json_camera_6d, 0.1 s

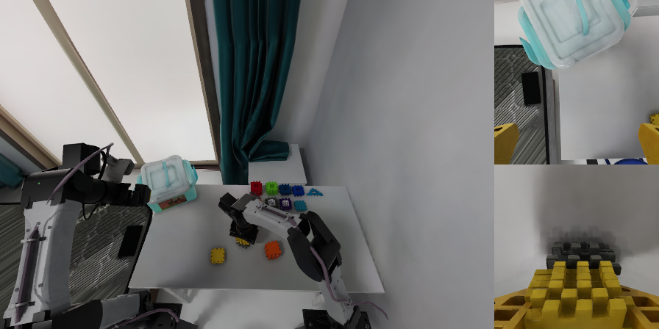R -12 293 811, 0 66 75, 93 27 -24, 44. L -363 93 618, 2 22 98, 100 5 -3, 94. Camera 840, -1 -67 -75
{"right": {"position": [-0.012, 0.293, 0.811], "rotation": [0.359, -0.698, 0.619, 0.933, 0.269, -0.237], "gripper": 0.044}, "left": {"position": [-0.363, 0.093, 0.618], "rotation": [0.054, -0.975, 0.214, 0.998, 0.049, -0.030], "gripper": 0.094}}

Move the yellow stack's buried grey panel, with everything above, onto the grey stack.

{"right": {"position": [-0.010, 0.298, 0.817], "rotation": [0.366, -0.695, 0.619, 0.930, 0.272, -0.246], "gripper": 0.040}, "left": {"position": [-0.363, 0.092, 0.618], "rotation": [0.054, -0.975, 0.214, 0.998, 0.049, -0.030], "gripper": 0.094}}
